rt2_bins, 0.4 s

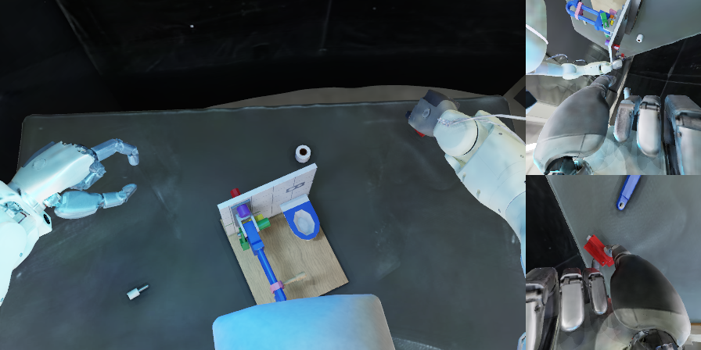R 621 -365 50, 27 -42 -86, -87 -50 -3, 22, tips -40 -81 196, -39 -111 197, -20 -77 98, -1 -80 91, 17 -86 81. L 437 244 334, 9 -72 -69, 97 -9 22, 30, tips -47 79 196, -45 116 196, -20 75 101, 1 78 94, 18 84 83. Camera 176 51 1037, 33 -2 -94, -6 -100 0

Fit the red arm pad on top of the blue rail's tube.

0 125 164 159 159 130 125 255 128 128 128 128 128 128 128 128 128 128 128 128 128 128 128 128 128 128 128 128 128 168 128 128 128 128 128 128 128 128 128 128 128 128 128 128 128
